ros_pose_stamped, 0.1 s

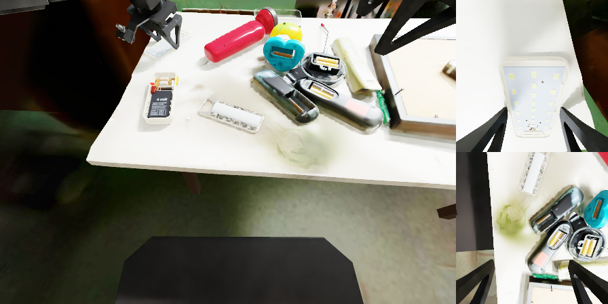R 479 -154 193, 2 27 -96, 100 -7 0, 84. L 747 192 13, 18 -11 -98, 53 85 0, 61. Base. Camera 218 26 326, 51 0 -86, 0 -100 0
right_pose: {position: {x: 0.4790, y: -0.1535, z: 0.1931}, orientation: {x: -0.726, y: -0.674, z: -0.102, w: 0.092}}
right_gripper: {position: 0.0837}
left_pose: {position: {x: 0.7466, y: 0.1917, z: 0.0129}, orientation: {x: 0.276, y: 0.955, z: -0.030, w: 0.105}}
left_gripper: {position: 0.0607}
base: {forward: 0.0000, left: 0.0000, turn_left: 0.000}

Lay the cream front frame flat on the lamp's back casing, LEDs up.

right_pose: {position: {x: 0.4790, y: -0.1536, z: 0.1929}, orientation: {x: -0.726, y: -0.674, z: -0.102, w: 0.093}}
right_gripper: {position: 0.0846}
left_pose: {position: {x: 0.7468, y: 0.1917, z: 0.0130}, orientation: {x: 0.275, y: 0.955, z: -0.030, w: 0.105}}
left_gripper: {position: 0.0494}
